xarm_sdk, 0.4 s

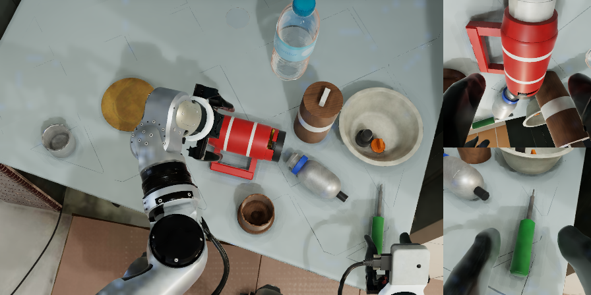R 248 -261 55, 88 13 -46, 16 -99 3, 42. L 375 14 88, 20 -39 -90, 96 -11 27, 67. Camera 87 -28 937, 30 4 -95, 15 -99 0
right.set_servo_cartesian([247.8, -260.6, 54.6, 176.2, -62.6, 12.4])
right.set_gripper_position(510)
left.set_servo_cartesian([374.6, 14.5, 88.1, 163.4, 20.6, 77.2])
left.set_gripper_position(802)

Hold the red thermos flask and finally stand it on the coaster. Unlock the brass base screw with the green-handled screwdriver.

right.set_servo_cartesian([232.2, -260.1, 45.8, 181.9, -66.6, -3.2])
right.set_gripper_position(506)
left.set_servo_cartesian([374.7, 14.5, 88.1, 163.3, 20.7, 77.3])
left.set_gripper_position(817)
